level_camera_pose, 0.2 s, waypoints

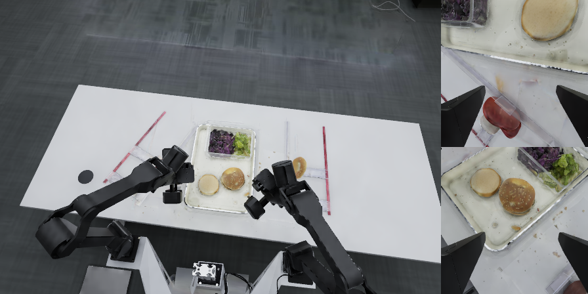R 148 860 289, -36 83 42, 73 -2 68, 85. L -137 907 360, 17 90 40, 4 40 -91, 85. Camera 999, 2 89 46, 100 -2 0
R537715322464583542573498568085 L466727340517590540504540409085

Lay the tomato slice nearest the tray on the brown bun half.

R537715322464584541574498568086 L461727343503592538481538410086
